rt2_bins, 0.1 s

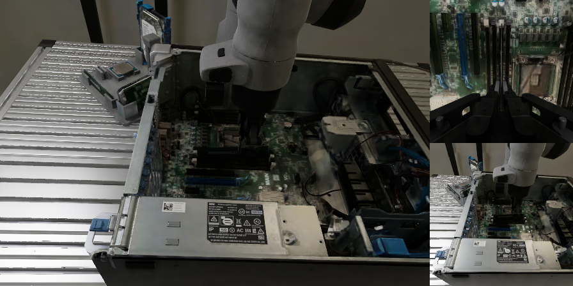R 349 158 67, 0 2 -100, -88 -47 0, 3. Camera 722 256 465, -64 -27 -72, -46 88 8

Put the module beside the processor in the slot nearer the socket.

0 128 129 127 128 128 128 254
